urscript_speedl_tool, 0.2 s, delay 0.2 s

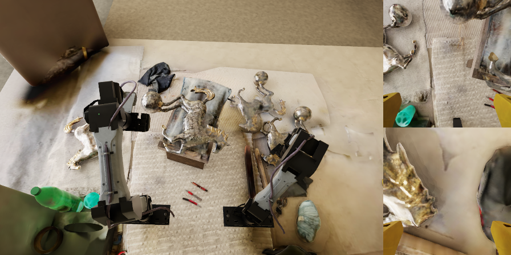R 498 1036 387, 19 98 -2, 60 -13 -79, 90. L -208 669 400, 2 89 46, 100 0 -6, 94. Camera 1095, 2 87 49, 100 -2 0

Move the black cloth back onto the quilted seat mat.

speedl(in_tool([0.014, 0.090, 0.011, -0.11, -0.09, 0.85]), a=5) # right
rq_move(10) # right
speedl(in_tool([0.000, 0.000, 0.000, 0.00, 0.00, 0.00]), a=5) # left
rq_move(0) # left
